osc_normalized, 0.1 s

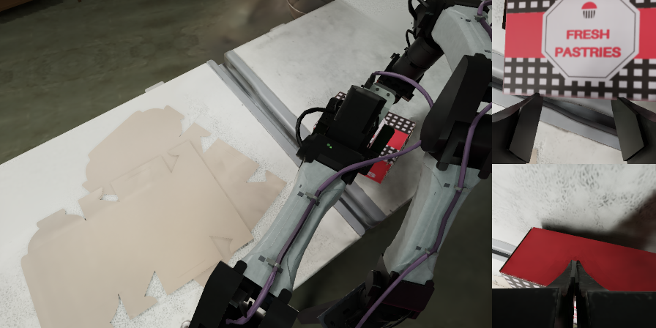R 327 -510 82, 16 6 -98, -92 -35 -17, 0. L 278 -368 102, 29 -71 -64, -93 -38 -1, 78. Camera 99 -1 685, 39 -25 -89, -54 -84 0

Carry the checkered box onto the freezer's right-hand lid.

[0.000, 0.000, 0.000, 0.000, 0.000, 0.000, 1.00, 0.005, 0.001, 0.008, -0.004, -0.002, -0.001, -0.79]
